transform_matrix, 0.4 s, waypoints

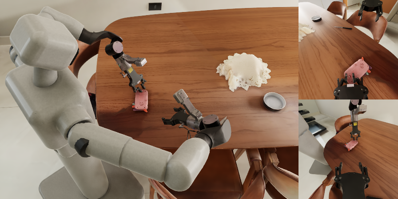R 393 -191 155, -7 82 -57, 100 8 1, 69. L 432 77 53, 17 -62 -77, -96 -27 0, 22. Camera -85 -644 1162, 37 46 -81, 78 -62 0
right matrix: -0.052 0.997 -0.065 0.393 0.571 0.083 0.817 -0.191 0.819 0.005 -0.574 0.155; gripper: 0.069
left matrix: 0.201 -0.964 0.174 0.432 -0.740 -0.266 -0.618 0.077 0.642 -0.005 -0.767 0.053; gripper: 0.022

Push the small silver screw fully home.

right matrix: -0.052 0.997 -0.065 0.393 0.571 0.083 0.816 -0.191 0.819 0.005 -0.574 0.155; gripper: 0.071
left matrix: 0.269 -0.950 0.159 0.433 -0.820 -0.312 -0.480 0.076 0.506 -0.001 -0.863 0.051; gripper: 0.011
